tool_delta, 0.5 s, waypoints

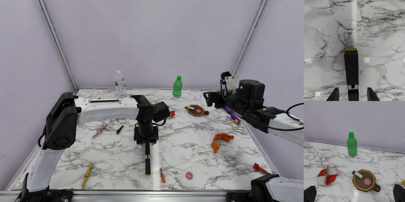R 295 399 539, -24 30 92, 97 3 24, 94. L -13 584 391, 5 100 5, 100 -5 1, 39. Camera 659, 1 64 77, 100 -1 0

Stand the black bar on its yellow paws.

R500500500 L486501507505495498499
